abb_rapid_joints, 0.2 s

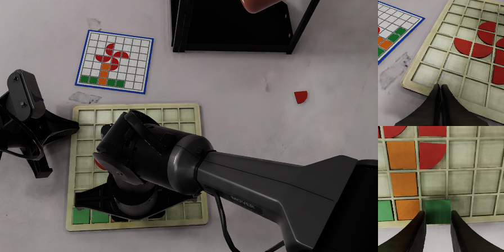R joints 57 114 -74 -3 56 57, 203 0 33, 2 -7 -100, 5 -100 7, 24. L joints -3 124 -45 78 -52 -27, 348 119 15, 30 -77 -56, -93 -37 1, 0. Camera 5 -1 702, 45 -10 -89, -3 -99 10
T_ROB_R: MoveAbsJ [57.4,114.4,-74.2,-3.2,55.7,56.8], vmax, fine, tool0;
T_ROB_R: g_MoveTo 23.6;
T_ROB_L: MoveAbsJ [-2.7,124.0,-44.5,77.8,-52.4,-26.6], vmax, fine, tool0;
T_ROB_L: g_MoveTo 0.0;

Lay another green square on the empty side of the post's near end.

T_ROB_R: MoveAbsJ [58.2,116.1,-75.0,-3.0,56.4,57.3], vmax, fine, tool0;
T_ROB_R: g_MoveTo 12.4;
T_ROB_L: MoveAbsJ [-3.0,125.8,-43.7,78.7,-48.3,-26.8], vmax, fine, tool0;
